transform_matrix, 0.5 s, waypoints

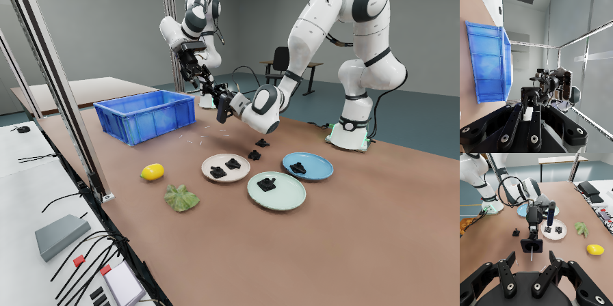R 444 -49 295, -2 66 -75, 100 1 -2, 83. L 443 0 281, 0 -96 27, 2 27 96, 18. Camera 1082 696 479, -64 -59 -49, -67 74 0
right matrix: 0.003 1.000 -0.021 0.444 0.749 0.012 0.662 -0.049 0.662 -0.017 -0.749 0.295; gripper: 0.083
left matrix: 1.000 0.017 0.002 0.443 -0.003 0.269 -0.963 0.000 -0.017 0.963 0.269 0.281; gripper: 0.018

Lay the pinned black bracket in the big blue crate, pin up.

right matrix: -0.009 1.000 -0.005 0.452 0.461 0.008 0.887 -0.040 0.887 0.005 -0.461 0.318; gripper: 0.082
left matrix: 1.000 -0.006 0.011 0.451 0.013 0.405 -0.914 0.004 0.001 0.914 0.405 0.299; gripper: 0.000
